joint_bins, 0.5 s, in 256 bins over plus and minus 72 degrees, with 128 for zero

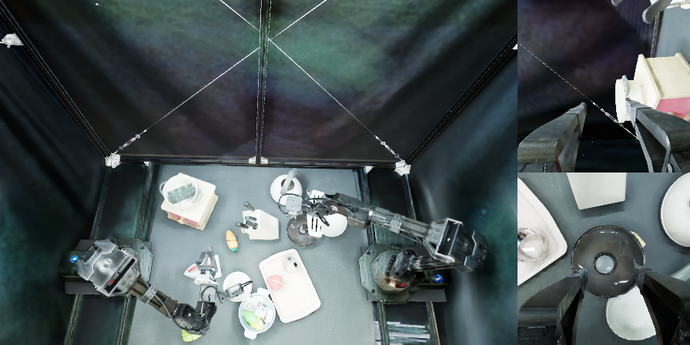R joints -30 -11 32 9 51 -25, 145 -159 134, 5 32 -95, 99 -14 0, 44. L joints -31 18 24 71 109 -47, 29 145 213, 100 -7 -1, -1 -2 -100, 40. Camera -211 10 1227, 44 -1 -90, 2 -100 2

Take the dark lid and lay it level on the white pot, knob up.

128 128 129 127 129 130 194 128 128 128 128 128 128 165
